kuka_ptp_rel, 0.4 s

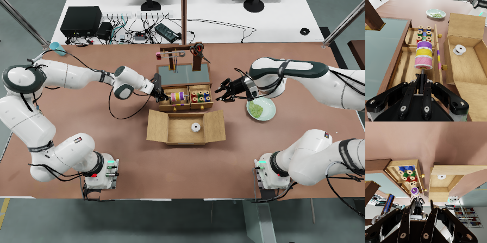R joints 54 -16 -24 -150 66 142 67, 361 -180 234, -2 73 -68, -100 -2 1, 48. L joints 39 55 -65 -135 52 166 24, 431 129 87, 0 -62 -79, -99 -8 6, 18. Camera -110 8 1027, 37 1 -93, 0 -100 -1

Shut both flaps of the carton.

R: PTP_REL {A1 -2.16, A2 1.03, A3 -7.05, A4 -4.92, A5 8.24, A6 -7.07, A7 -15.99}
R: GRIP(48.3)
L: PTP_REL {A1 0.01, A2 0.02, A3 -0.08, A4 0.00, A5 -0.06, A6 -0.12, A7 -0.01}
L: GRIP(0.2)
